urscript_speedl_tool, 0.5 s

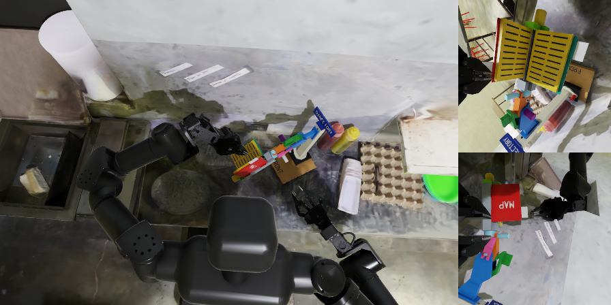R 255 933 197, -60 0 80, 75 -36 55, 23. L 65 896 332, 77 61 -18, 55 -50 67, 0. Camera 1284, 1 94 34, 100 -1 0

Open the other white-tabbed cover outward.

speedl(in_tool([0.000, 0.000, 0.000, 0.00, 0.00, 0.00]), a=5) # right
rq_move(199) # right
speedl(in_tool([-0.015, 0.003, 0.009, 0.07, 0.03, 0.05]), a=5) # left
rq_move(255) # left
